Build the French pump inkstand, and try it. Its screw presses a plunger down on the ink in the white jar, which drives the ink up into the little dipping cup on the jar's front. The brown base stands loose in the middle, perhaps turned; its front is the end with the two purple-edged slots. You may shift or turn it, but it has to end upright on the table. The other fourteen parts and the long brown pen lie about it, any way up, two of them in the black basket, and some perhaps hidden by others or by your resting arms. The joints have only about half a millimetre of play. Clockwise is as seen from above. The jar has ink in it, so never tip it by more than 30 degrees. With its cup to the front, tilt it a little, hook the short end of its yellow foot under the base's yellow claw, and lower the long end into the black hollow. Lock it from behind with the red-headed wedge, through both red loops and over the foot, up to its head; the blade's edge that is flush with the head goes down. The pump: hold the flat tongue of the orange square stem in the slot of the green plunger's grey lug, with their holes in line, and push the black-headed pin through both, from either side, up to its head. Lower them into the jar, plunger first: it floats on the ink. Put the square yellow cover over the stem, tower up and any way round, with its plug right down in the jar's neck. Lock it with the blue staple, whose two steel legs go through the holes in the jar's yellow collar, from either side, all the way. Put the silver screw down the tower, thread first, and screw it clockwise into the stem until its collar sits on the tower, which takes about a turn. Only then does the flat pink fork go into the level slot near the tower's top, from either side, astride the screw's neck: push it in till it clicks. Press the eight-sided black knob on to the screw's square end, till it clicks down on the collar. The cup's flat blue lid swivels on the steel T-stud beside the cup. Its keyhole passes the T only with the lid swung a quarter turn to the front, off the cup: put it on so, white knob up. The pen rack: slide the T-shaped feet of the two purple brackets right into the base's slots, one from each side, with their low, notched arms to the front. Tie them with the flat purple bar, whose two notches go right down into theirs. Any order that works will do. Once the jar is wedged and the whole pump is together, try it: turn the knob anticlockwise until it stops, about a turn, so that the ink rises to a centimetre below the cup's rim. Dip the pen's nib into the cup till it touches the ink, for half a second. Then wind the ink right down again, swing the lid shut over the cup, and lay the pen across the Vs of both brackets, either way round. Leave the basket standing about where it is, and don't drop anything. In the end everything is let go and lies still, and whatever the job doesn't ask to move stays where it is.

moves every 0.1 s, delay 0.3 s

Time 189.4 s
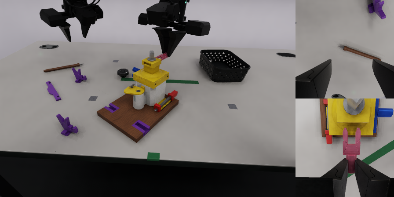C536 R514543362492599489421501562013 L435542395478596515439498421058

R496500495
R496500494
R494500492
R492500491
R492500491
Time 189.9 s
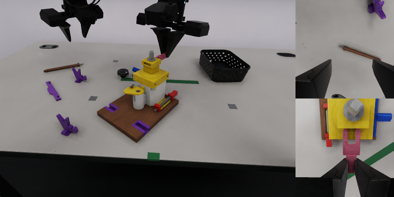C536 R513543360492599490422500562013 L435542395478596515439498421058

R494500493
R496500495
R497500495
R497500495
R496500495
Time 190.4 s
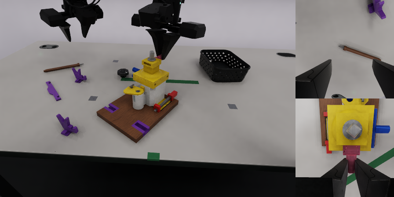C536 R509543357492599490422500562013 L435542395478596515439498421058

R497500495
R497500494
R497500496
R499500498
hold
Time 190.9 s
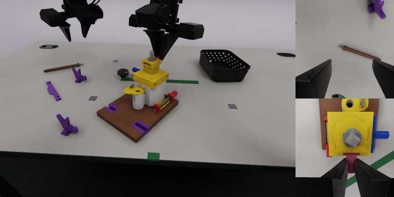C536 R508543355492599490422500562013 L435542395478596515439498421058

hold
hold
R499500499500500500514
R500500499500500500509
R500500500500500500507
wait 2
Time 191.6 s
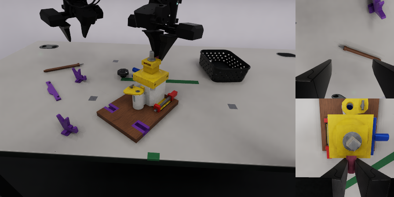C536 R507543354492599490421500562017 L435542395478596515439498421058

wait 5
R502488500
R504477501
R508479502500507502500
R512488501500513503500
R515496501500517503500
R517498500500519504500
